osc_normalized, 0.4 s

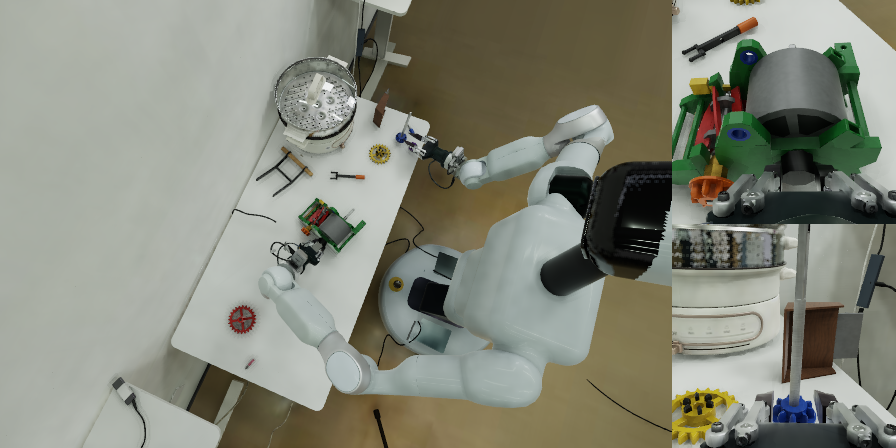R 371 -498 63, 91 -32 -27, -33 -94 1, 37. L 527 15 51, -22 -67 -71, -93 37 -7, 28. Camera 390 213 1336, 9 -21 -97, -93 -37 0

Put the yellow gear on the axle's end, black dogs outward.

[0.081, -0.031, -0.017, 0.001, -0.002, -0.002, 0.17, 0.000, 0.000, 0.000, 0.000, 0.000, 0.000, 1.00]
